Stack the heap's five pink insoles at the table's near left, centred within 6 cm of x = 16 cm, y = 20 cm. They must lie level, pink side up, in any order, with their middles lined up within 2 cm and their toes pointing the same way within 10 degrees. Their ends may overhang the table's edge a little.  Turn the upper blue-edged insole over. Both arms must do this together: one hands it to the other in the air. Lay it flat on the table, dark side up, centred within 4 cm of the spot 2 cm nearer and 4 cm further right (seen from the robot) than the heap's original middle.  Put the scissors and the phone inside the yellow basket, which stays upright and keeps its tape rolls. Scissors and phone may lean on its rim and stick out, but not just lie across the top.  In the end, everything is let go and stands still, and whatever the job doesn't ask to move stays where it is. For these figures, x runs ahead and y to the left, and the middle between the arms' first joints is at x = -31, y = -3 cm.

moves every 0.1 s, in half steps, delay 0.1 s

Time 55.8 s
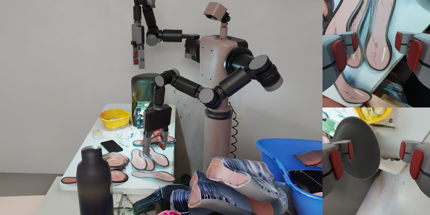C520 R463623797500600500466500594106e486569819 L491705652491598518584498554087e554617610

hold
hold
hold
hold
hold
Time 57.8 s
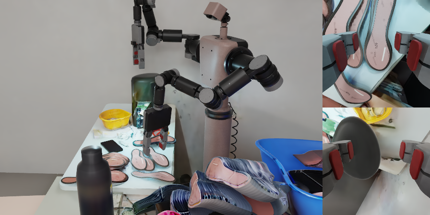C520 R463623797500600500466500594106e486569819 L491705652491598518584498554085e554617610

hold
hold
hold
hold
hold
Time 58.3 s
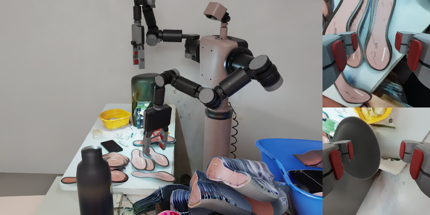C520 R463623797500600500466500594106e486569819 L491705652491598518584498554084e554617610

hold
hold
hold
hold
hold
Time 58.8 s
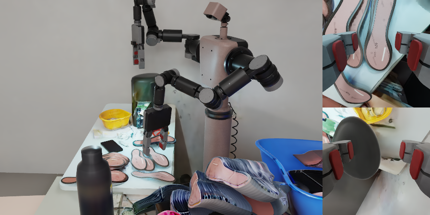C520 R463623797500600500466500594106e486569819 L491705652491598518584498554087e554617610

hold
hold
hold
hold
hold
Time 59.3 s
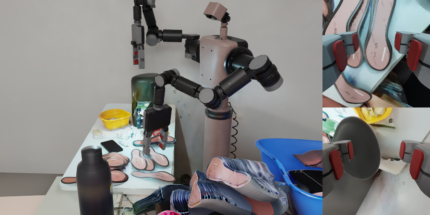C520 R463623797500600500466500594106e486569819 L491705652491598518584498554087e554617610

hold
hold
hold
hold
hold
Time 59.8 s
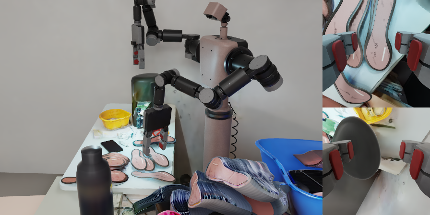C520 R463623797500600500466500594106e486569819 L491705652491598518584498554085e554617610

hold
hold
hold
hold
hold
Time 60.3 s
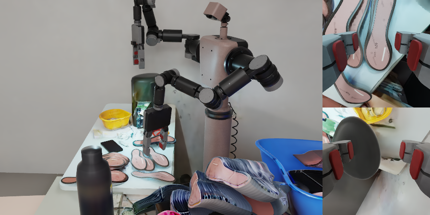C520 R463623797500600500466500594106e486569819 L491705652491598518584498554088e554617610

hold
hold
hold
hold
hold
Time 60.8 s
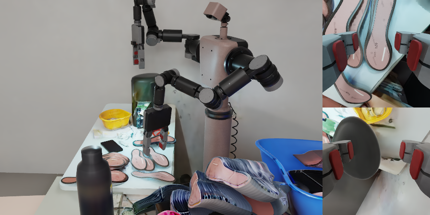C520 R463623797500600500466500594106e486569819 L491705652491598518584498554086e554617610

hold
hold
hold
hold
hold
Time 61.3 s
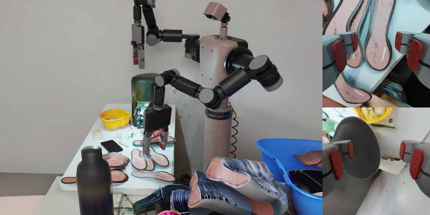C520 R463623797500600500466500594106e486569819 L491705652491598518584498554085e554617610

hold
L500500500500500500505
hold
hold
hold
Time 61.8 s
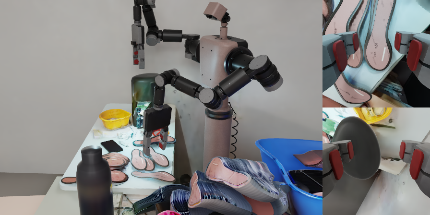C520 R463623797500600500466500594106e486569819 L491705652491598518584498554088e554617610

hold
hold
hold
hold
hold
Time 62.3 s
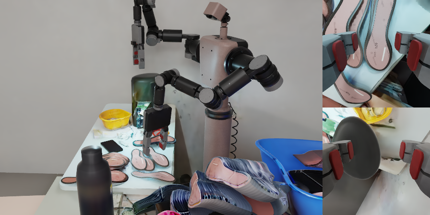C520 R463623797500600500466500594106e486569819 L491705652491598518584498554084e554617610

hold
hold
hold
hold
hold
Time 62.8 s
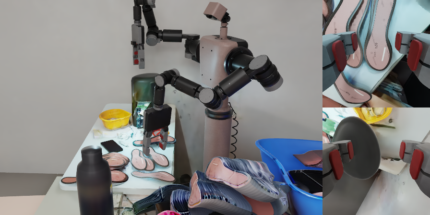C520 R463623797500600500466500594106e486569819 L491705652491598518584498554087e554617610

hold
hold
hold
hold
L500500500500500500505
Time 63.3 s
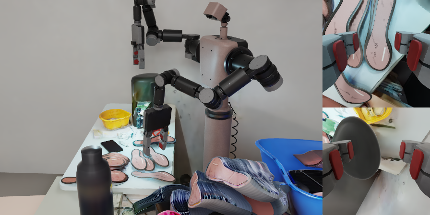C520 R463623797500600500466500594106e486569819 L491705652491598518584498554088e553617610

hold
hold
L502506513500506500500
L502512524500512500500
L502514530502514501500
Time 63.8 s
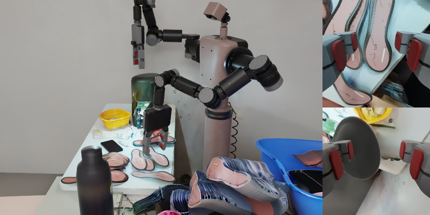C520 R463623797500600500466500594106e486569819 L491707655492598518587498550085e553617612

L502514530502514501500
L502514524500512500500
L501514515500508500500
L499514508
L501516503
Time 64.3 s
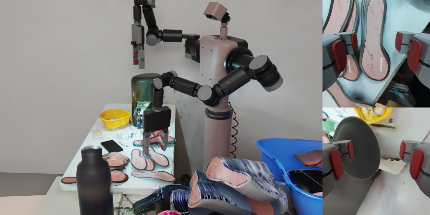C520 R463623797500600500466500594106e486569819 L491710660493598520591498542088e553616615

L506512502
L509508503
L515506505
L521502508
L515500505500498500500e509520505
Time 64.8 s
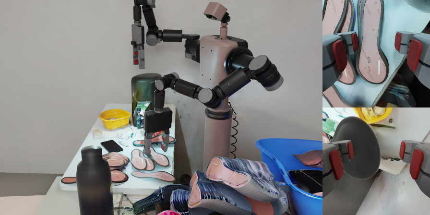C520 R463623797500600500466500594106e486569819 L493712662493598520591498542087e554619615

L508500503500496500500e508516507
L502500494501492498500
L500500489501492498500
L497498486500490500500
L497500486500490500500
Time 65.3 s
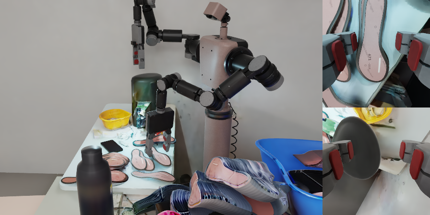C520 R463623797500600500466500594106e486569819 L495712661493598520588497547087e555622615

L498500487500490500500
L497498486500490500500
L498500489500492500500
L497502490500494500500
L499502496
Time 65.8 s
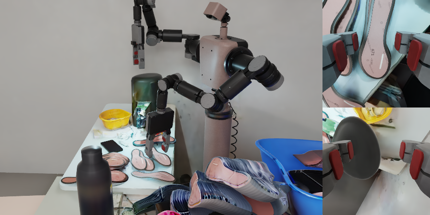C520 R463623797500600500466500594106e486569819 L494712657491598519584497554088e556624613

hold
hold
hold
hold
hold
